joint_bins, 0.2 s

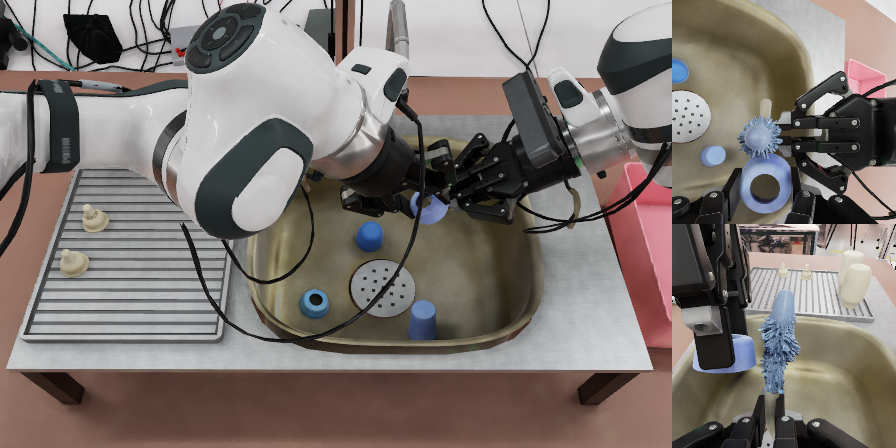R joints 33 0 -6 -130 73 126 -121, 440 -122 281, -7 82 -56, 99 12 5, 12. L joints -39 13 -18 -110 -13 155 -51, 404 -96 327, 19 -55 -81, 5 -82 57, 44. Camera -1 7 873, 56 1 -83, 2 -100 0

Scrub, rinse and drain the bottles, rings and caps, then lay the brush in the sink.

124 133 125 122 132 127 108 0 128 128 128 128 128 128 128 11
